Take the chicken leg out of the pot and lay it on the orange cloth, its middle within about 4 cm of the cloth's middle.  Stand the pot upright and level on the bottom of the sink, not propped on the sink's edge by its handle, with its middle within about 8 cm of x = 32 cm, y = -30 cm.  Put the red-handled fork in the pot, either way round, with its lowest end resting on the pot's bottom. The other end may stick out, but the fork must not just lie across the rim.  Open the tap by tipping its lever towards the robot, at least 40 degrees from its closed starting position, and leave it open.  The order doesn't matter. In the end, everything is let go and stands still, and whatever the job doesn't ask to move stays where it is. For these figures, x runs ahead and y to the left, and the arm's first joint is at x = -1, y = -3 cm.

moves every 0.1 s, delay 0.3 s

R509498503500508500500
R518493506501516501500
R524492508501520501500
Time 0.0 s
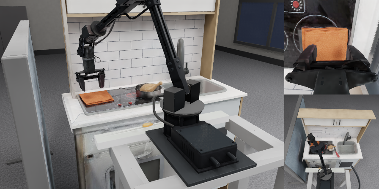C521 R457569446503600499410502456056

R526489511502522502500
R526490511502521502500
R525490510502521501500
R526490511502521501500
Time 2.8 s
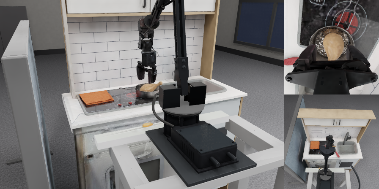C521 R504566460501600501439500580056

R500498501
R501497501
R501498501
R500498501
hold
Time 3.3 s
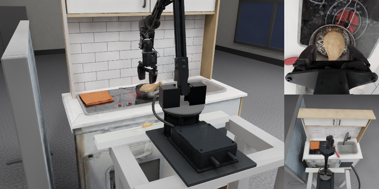C521 R505566460501600501440500580056

hold
R500508500
R499515501
R501517500
R501512498
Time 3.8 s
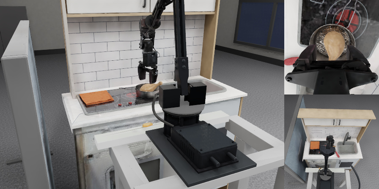C521 R505566460501600501441500581056

R501511498
R500511500
R500512499
R501511498
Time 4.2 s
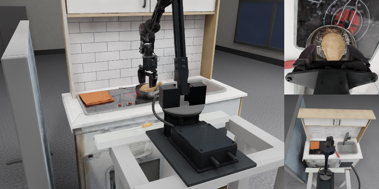C521 R505570461500600501441499581056

R501510498
R500510498
R500510498
R501507499
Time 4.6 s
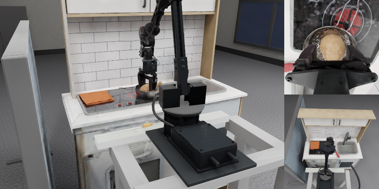C521 R505574461500600501441499581056

R501504498
R500502498
R500502499
R501502499
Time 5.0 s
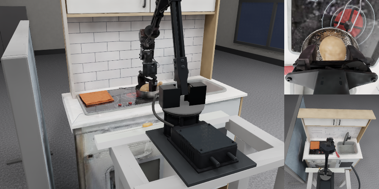C521 R505576461501600501441499581056

R501502499
R500502499
hold
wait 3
R500500500501501500460
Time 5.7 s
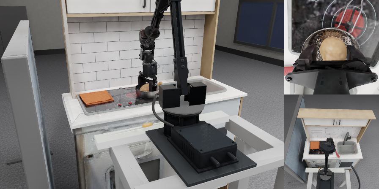C521 R505576461501600501441500581056

R501500500500500500460
R500499500500500500460
R500500500500500500460
R501500500500500500460
hold
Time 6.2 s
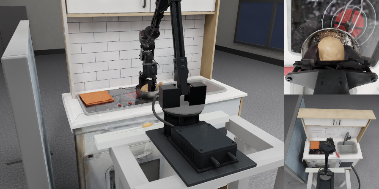C521 R505577461500600501441499581044

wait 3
R500488500
R500476500
R496465500
R492456500
R478468500503500500490
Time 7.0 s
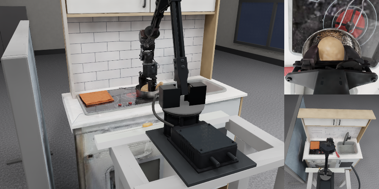C521 R505576460501600499441501581044

R467484498503499500490
R459493493502497500490
R457496492501497500490
R459499492501496500490
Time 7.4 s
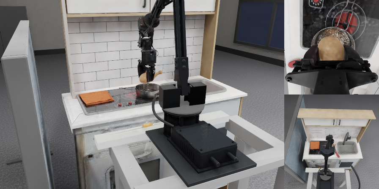C521 R502565459501600499445502584044

R459500492501497500490
R473501494
R472501494500497500490
R466501493
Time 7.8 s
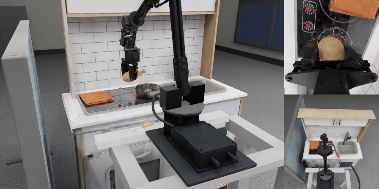C521 R487563456500600501445499584044

R460501491501497500490
R472501492500496499490
R472502492500497499490
R466503492
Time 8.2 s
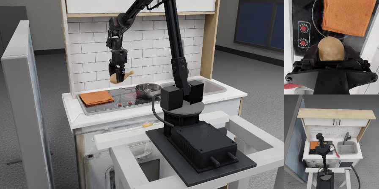C521 R476564454500600501445499584044

R462504490
R473502492500497500490
R482508494500497499490
R485513496
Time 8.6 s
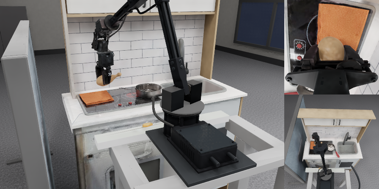C521 R465565451500600500445499583044

R485514497
R487510498
R490508499
R493507499
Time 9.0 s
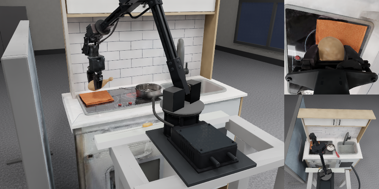C521 R459569449502600498444502583044

R495506500
R495507500
R495507499
R496508499
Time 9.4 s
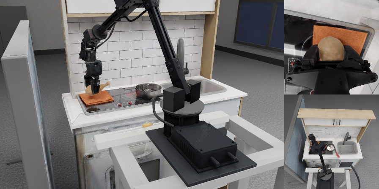C521 R457573449501600499443502582044

R496506499
R496502499
R496501499
R496500499
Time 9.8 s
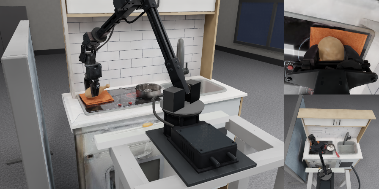C521 R456575449501600500443501582044

R497500499
R497500499
R497500499
R498499500
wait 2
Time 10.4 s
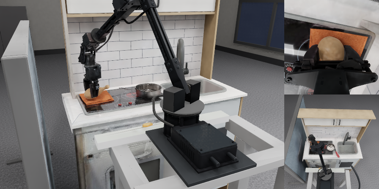C521 R456576449501600500443501582044

hold
R499500500501500500514
R500500501501500500513
R500500500500500501511
hold
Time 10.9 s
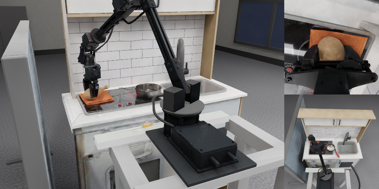C521 R455576449501600500443500582044

hold
hold
hold
R500487500
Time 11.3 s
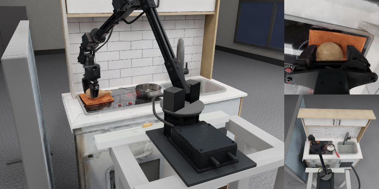C521 R455576449500600501443500582055

R500474500
R503466490
R503458480
R504471470
R506489462
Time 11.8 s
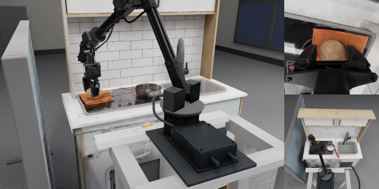C521 R456572448502600499443501582055

R506498460
R503497474
R503496474
R505498467
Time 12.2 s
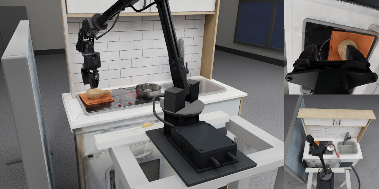C521 R458564437501600500444501583055

R507498462
R503497474
R504497474
R506498468
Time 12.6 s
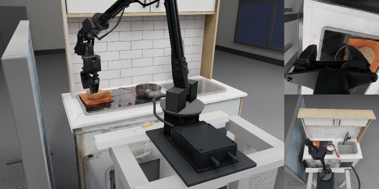C521 R460563425501600500444501583055

R506498464
R504498473
R503498478
R503498480
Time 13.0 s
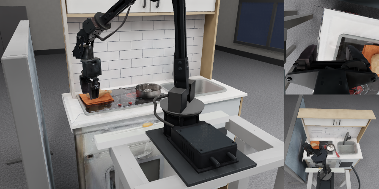C521 R462563414501600500444501583055

R503498481
R503498484
R502498487
R502499489
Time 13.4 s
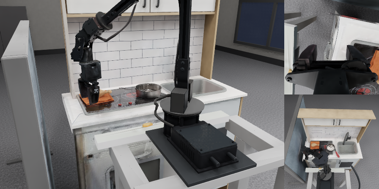C521 R463563405501600500444501583055

R502499491
R502499492
R502499492
R503499491
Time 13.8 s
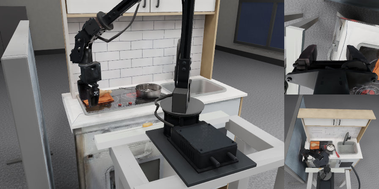C521 R464563400501600500444501583055

R502499494
R501499497
hold
hold
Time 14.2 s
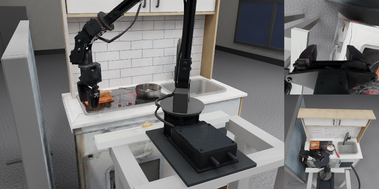C521 R465563397501600500443501582055

hold
R503499490500494500500
R505499481500489500500
R506500473500485500500
R507500469500483500500
R507500470500484500500
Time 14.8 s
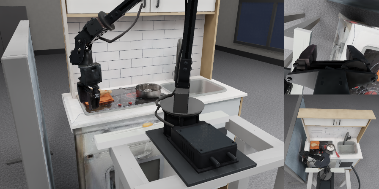C521 R466562395501600500440501580055

R506500475500486500500
R504500480500488500500
R503499488500493500500
R503500490500494500500
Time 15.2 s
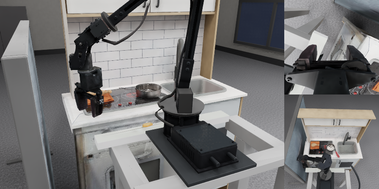C521 R468563384501600500426501567055

R503500491500494500500
R503500491500494500500
R503499491500494500500
R503500492501494500500
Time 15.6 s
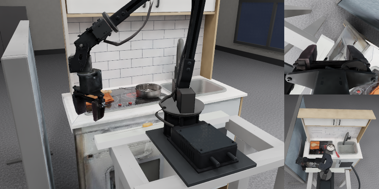C521 R469562379501600500420501560055

R502500492500495500500
R502500492500495500500
R502500494500497500500
R501500496
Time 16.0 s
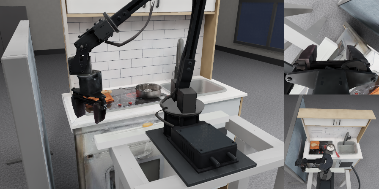C521 R470562376501600501416501554055

hold
hold
hold
R499500514500505500490
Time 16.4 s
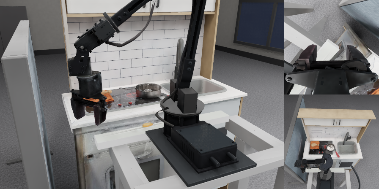C521 R470562374501600501414501551055

R496499528500511500490
R495500537500515500494
R495500540500517499500
R495500536501515499500
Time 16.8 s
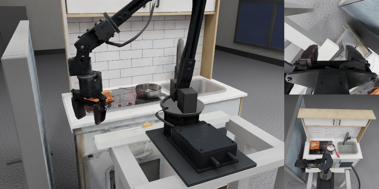C521 R470562376501600501415501553049

R498500537501515499500
R499500539500516499500
R500500535500515500500
R504501535501515500500
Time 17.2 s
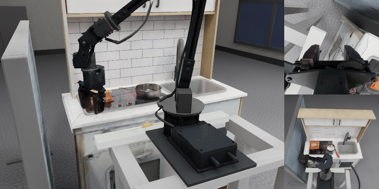C521 R469562389501600501427500569046

R507501537500516499500
R507500534500514499500
R510500534501515499500
R513500535501516499500
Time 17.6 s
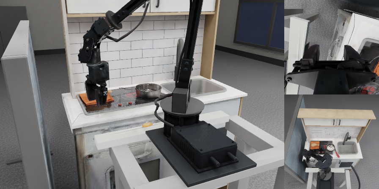C521 R470562402501600502442499581046

R513501532500514500500
R515500533500514500500
R519501534500516499500
R518501532500516500500
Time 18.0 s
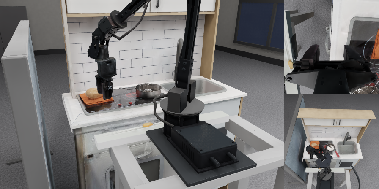C521 R474562414502600502458499591046

R521501530501515499500
R523500531501516500500
R521500527501514500500
R524501525501515500500
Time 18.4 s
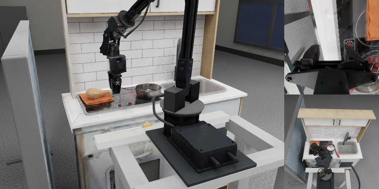C521 R480563425503600502475499597046

R528502525501516500500
R525501522501514500500
R528502519500514500500
R532502518501516500500
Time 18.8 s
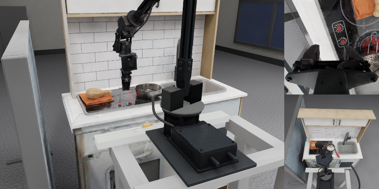C521 R489563434503600503494497600046

R530501517501515500500
R532502513500514500500
R536503512500515500500
R535503510500515500500
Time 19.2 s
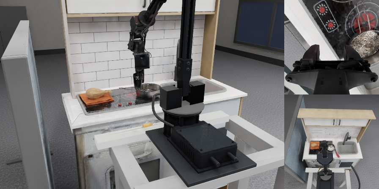C521 R499563440504600504513496599046

R536503510501515500500
R538504510500516500500
R536504508500515500500
R536508508500516500500
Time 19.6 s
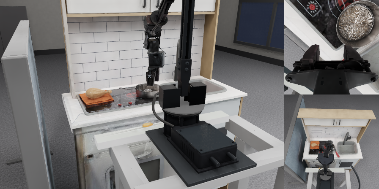C521 R511563445504600505531494595046

R536512508500517500500
R527511505500514501500
R517515503500512501500
R510519503500512500500
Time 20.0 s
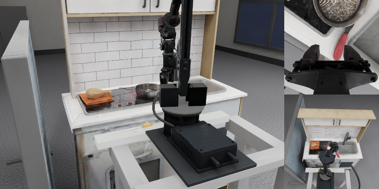C521 R524565448505600505548493587046

R508521501499511500500
R505515499498506501500
R504513498498504500500
R503513499499503500500
